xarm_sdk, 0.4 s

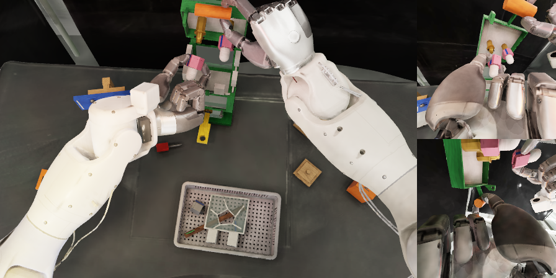R 651 -12 379, 63 72 -30, -49 7 -87, 19, tips -46 -79 197, -44 -106 196, -25 -77 96, -5 -80 91, 13 -87 82. L 609 44 278, 90 -38 20, -24 -83 -50, 26, tips -45 78 195, -44 113 195, -25 77 98, -4 79 93, 14 85 83. Camera 237 13 950, 30 0 -95, 1 -100 0
right.set_servo_cartesian([651.5, -11.6, 379.0, -109.3, 23.3, -49.0])
right.set_gripper_position(170)
right.move_thumb(-45.8, -79.4, 196.7)
right.move_index(-43.6, -106.4, 196.1)
right.move_middle(-25.5, -77.4, 96.4)
right.move_ring(-5.2, -80.4, 90.7)
right.move_little(12.8, -86.6, 81.5)
left.set_servo_cartesian([608.7, 43.7, 278.4, -68.0, -57.2, -131.7])
left.set_gripper_position(234)
left.move_thumb(-44.7, 77.6, 195.1)
left.move_index(-44.1, 113.0, 195.4)
left.move_middle(-25.3, 77.1, 97.9)
left.move_ring(-4.0, 79.0, 93.2)
left.move_little(14.3, 84.8, 82.5)

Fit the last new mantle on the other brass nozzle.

right.set_servo_cartesian([651.5, -11.6, 379.0, -109.3, 23.3, -49.1])
right.set_gripper_position(0)
right.move_thumb(-45.9, -79.2, 196.8)
right.move_ring(-5.2, -80.3, 90.8)
left.set_servo_cartesian([607.2, 42.5, 271.7, -55.8, -80.0, -141.8])
left.set_gripper_position(97)
left.move_thumb(-44.8, 77.4, 195.1)
left.move_index(-43.9, 112.8, 195.4)
left.move_middle(-25.3, 77.0, 98.0)
left.move_ring(-4.1, 79.0, 93.1)
